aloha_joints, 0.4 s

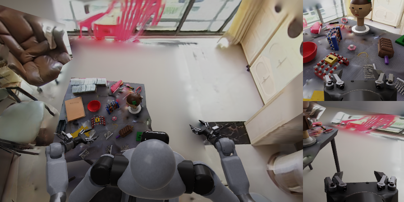R joints -101 39 55 124 42 -31 -26, 412 -279 135, 72 43 -54, 51 -86 -1, 79. L joints 109 -54 -78 -103 -23 9 64, 301 430 85, 64 -51 -57, -62 -78 -1, 76. Camera -130 -1 1291, 52 3 -86, 8 -100 1
[1.905, -0.939, -1.359, -1.792, -0.397, 0.148, 1.122, 0.84, -1.766, 0.686, 0.958, 2.159, 0.740, -0.534, -0.451, 0.88]

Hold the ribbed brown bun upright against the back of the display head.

[1.895, -0.962, -1.273, -1.862, -0.365, 0.148, 1.084, 0.84, -1.717, 0.614, 0.810, 2.238, 0.803, -0.515, -0.292, 0.88]
